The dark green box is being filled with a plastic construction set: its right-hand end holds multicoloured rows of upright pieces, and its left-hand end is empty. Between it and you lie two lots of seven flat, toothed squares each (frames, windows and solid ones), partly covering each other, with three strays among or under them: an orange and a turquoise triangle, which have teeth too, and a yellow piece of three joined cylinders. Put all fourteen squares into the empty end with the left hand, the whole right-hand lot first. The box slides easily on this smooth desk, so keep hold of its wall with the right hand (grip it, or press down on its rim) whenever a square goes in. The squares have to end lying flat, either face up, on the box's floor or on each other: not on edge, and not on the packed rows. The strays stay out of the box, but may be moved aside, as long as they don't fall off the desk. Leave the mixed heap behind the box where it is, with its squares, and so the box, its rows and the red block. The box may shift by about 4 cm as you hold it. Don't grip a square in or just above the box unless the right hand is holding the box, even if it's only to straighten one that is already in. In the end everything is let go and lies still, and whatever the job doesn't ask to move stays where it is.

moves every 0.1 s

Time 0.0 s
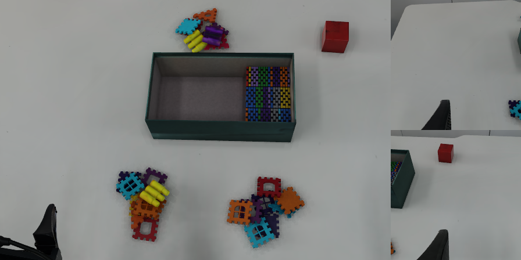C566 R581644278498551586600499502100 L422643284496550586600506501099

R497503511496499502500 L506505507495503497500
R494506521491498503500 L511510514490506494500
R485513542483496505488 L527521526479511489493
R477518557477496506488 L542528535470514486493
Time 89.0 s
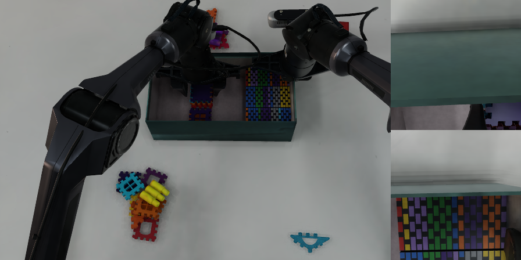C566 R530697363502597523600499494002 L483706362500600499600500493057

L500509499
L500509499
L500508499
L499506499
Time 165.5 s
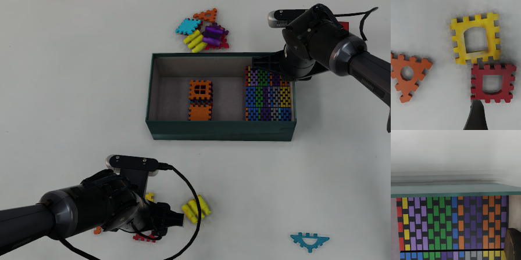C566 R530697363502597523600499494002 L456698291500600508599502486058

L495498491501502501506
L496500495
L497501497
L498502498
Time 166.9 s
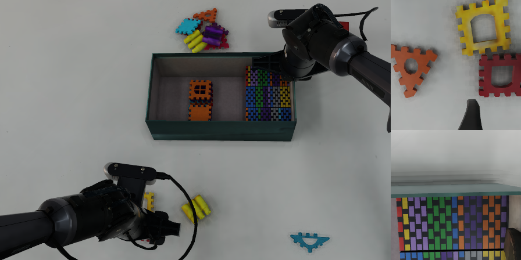C566 R530697363502597523600499494002 L454702289498600508599503484061

L500538504501499497500
L501531505501499497500
L502522504
L502514503
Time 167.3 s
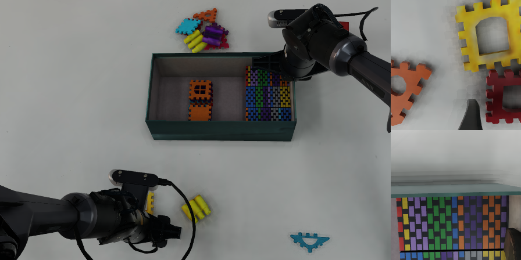C566 R530697363502597523600499494002 L454711290500600509599501484061

L501510502
L500508502
L500507501
L500505501
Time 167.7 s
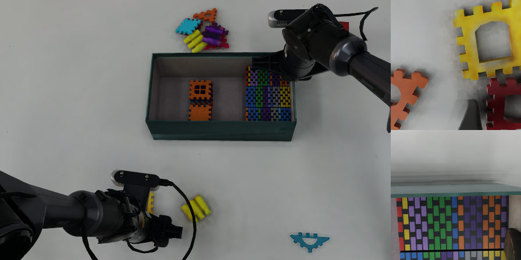C566 R530697363502597523600499494002 L455713290501600510599501484061

L499503500
L499502500
L499502500
L499502500
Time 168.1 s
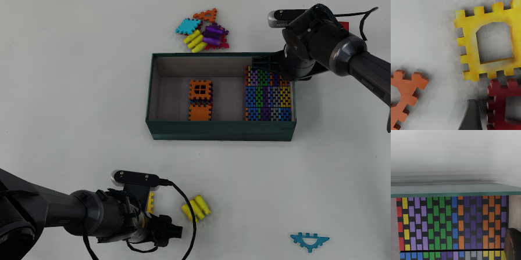C566 R530697363502597523600499494002 L455713290501600510599501484061

L500502500
hold
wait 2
L500501500
L500502500
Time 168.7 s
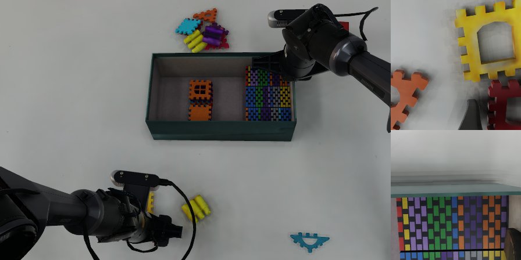C566 R530697363502597523600499494002 L455713290501600509599501485061

L500502500
hold
L500502499500501500473
L500502499500501500473
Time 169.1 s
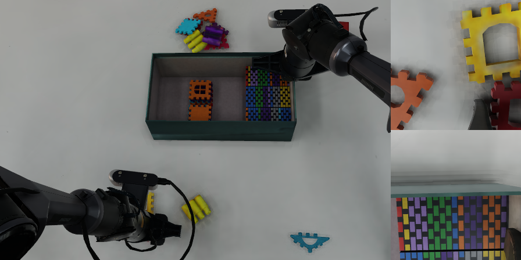C566 R530697363502597523600499494002 L454713291500600510599502485049

L502502499500500499484
L502502499499500499489
L502502499499501499489
L502502498499501500489
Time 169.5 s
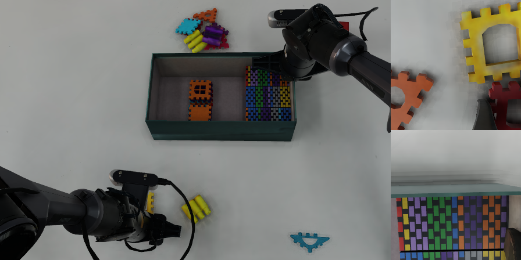C566 R530697363502597523600499494002 L454713291500600510599502484047

L503492498
L502482498
L504468503
L507457509498499500490
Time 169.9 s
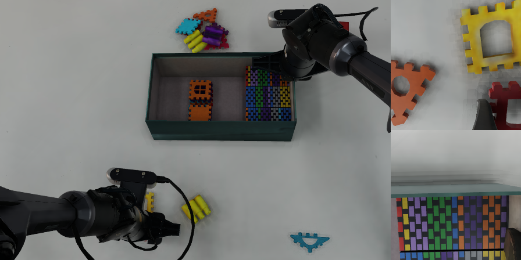C566 R530697363502597523600499494002 L454708291500600509599501485047

L509461511
L507469509498499499490
L504482505
L503489503
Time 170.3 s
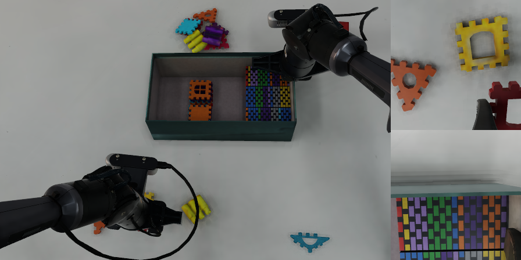C566 R530697363502597523600499494002 L456701293499600507599502486047

L503492502
L504493503
L504493503
L504493503
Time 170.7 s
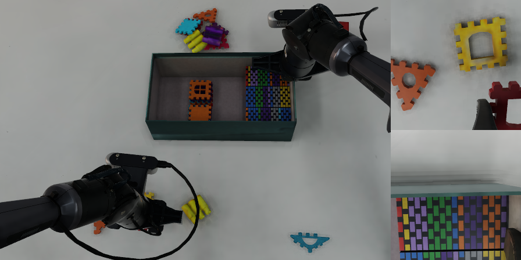C566 R530697363502597523600499494002 L456700293500600507599501486047

L503495502
L502497501
hold
hold
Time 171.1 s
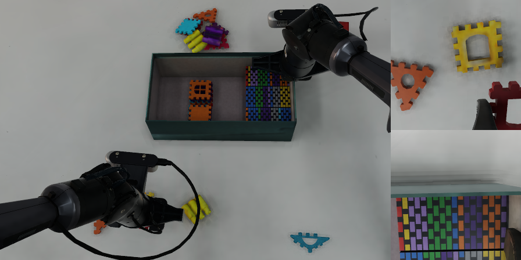C566 R530697363502597523600499494002 L456699293500600507599501487047

hold
hold
L504495512
L508489523499499500490
L515479544
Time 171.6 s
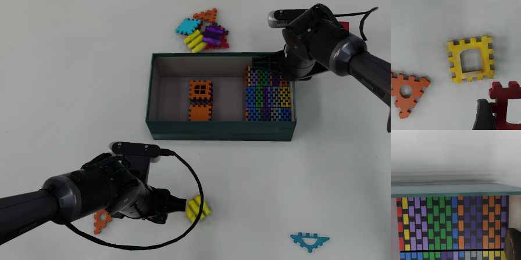C566 R530697363502597523600499494002 L459696299502600508599500487047

L519474558497498501490
L522473569496498501490
L523475572496498501490
L524484574495499501490
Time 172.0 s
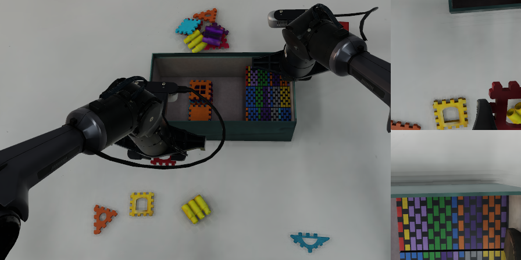C566 R530697363502597523600499494002 L468686323502600507599499490047

L524492575495499501490
L524499575496498501490
L524503574497498500490
L521506566501498499490
